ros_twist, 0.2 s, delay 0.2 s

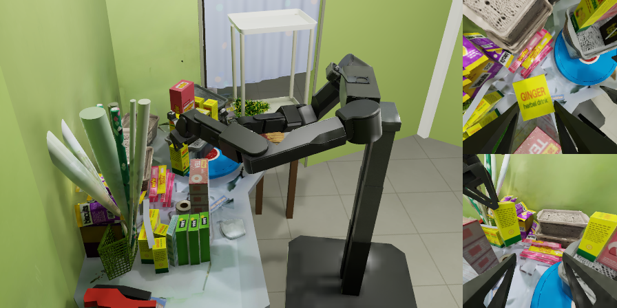R 578 -61 210, 87 47 -13, 48 -88 -1, 72. L 645 109 265, 30 -27 -91, -62 -79 3, 51. Camera 230 1564 1254, 12 -82 -56, -99 -15 0

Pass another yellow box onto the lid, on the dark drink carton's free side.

right_twist: {linear: {x: 0.011, y: 0.052, z: 0.001}, angular: {x: 0.00, y: 0.05, z: 0.33}}
right_gripper: {position: 0.073}
left_twist: {linear: {x: -0.025, y: -0.076, z: 0.000}, angular: {x: -0.02, y: 0.02, z: -0.39}}
left_gripper: {position: 0.044}
